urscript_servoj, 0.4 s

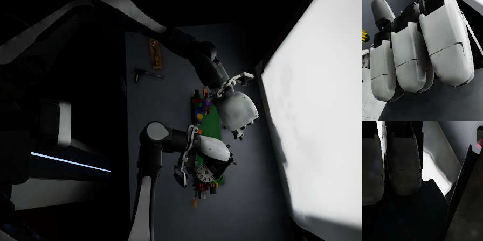R joints -9 -94 57 -73 -91 -9, 443 -104 188, 2 -26 -97, -100 6 -4, 58, tips 31 114 71, 34 30 78, 22 72 5, 35 72 -11, 50 70 -24. L joints -3 -77 84 -42 33 137, 542 54 233, -21 -12 -97, 41 -91 2, 92, tips 28 -133 75, 33 -13 79, 19 -71 12, 34 -70 -2, 41 -78 -26. Camera 358 -130 866, 3 29 -96, 99 -11 0
servoj([-0.1522, -1.6398, 1.0016, -1.2775, -1.5905, -0.1491]) # right
rq_move(100) # right
set_thumb([0.031, 0.114, 0.071]) # right
set_index([0.034, 0.030, 0.078]) # right
set_middle([0.022, 0.072, 0.005]) # right
set_ring([0.035, 0.072, -0.011]) # right
set_little([0.050, 0.070, -0.024]) # right
servoj([-0.0439, -1.3479, 1.4580, -0.7321, 0.5680, 2.3891]) # left
rq_move(4) # left
set_thumb([0.028, -0.133, 0.075]) # left
set_index([0.033, -0.013, 0.079]) # left
set_middle([0.019, -0.071, 0.012]) # left
set_ring([0.034, -0.070, -0.002]) # left
set_little([0.041, -0.078, -0.026]) # left

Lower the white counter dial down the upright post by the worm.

servoj([-0.1725, -1.6421, 1.0093, -1.2887, -1.5788, -0.1346]) # right
rq_move(216) # right
rq_move(1) # left
set_thumb([0.028, -0.132, 0.075]) # left
